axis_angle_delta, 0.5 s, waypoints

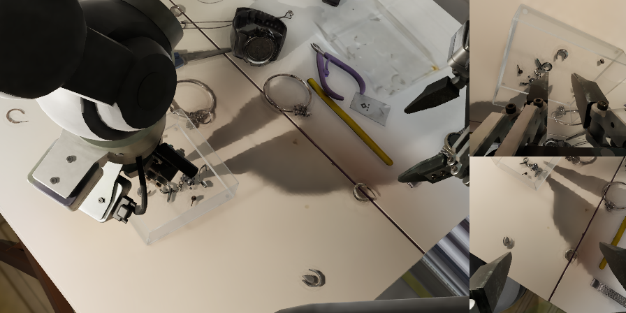R 359 -135 158, 16 44 -88, 94 -34 0, 88. L 390 116 46, 27 -21 -94, 61 79 0, 24. Camera -2 199 699, 52 -23 -82, -12 -97 20

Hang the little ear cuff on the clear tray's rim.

right position: 0.0 0.0 0.0; rotation: 0.88 0.34 -0.33 0.1
left position: 0.0 0.3 -3.3; rotation: 0.80 0.17 0.57 0.2; gripper: 2.3
